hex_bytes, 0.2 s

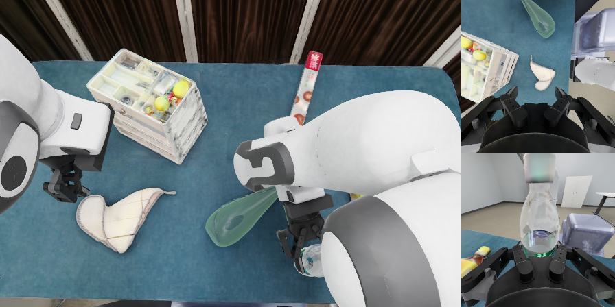R 195 756 24, 25 36 -90, -96 1 -27, 59. L -245 530 177, -1 100 0, -9 0 -100, 85. Camera 855, 0 93 36, 100 -1 0

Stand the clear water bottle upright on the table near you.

8007FA7FC800800800C64800800800800800800004
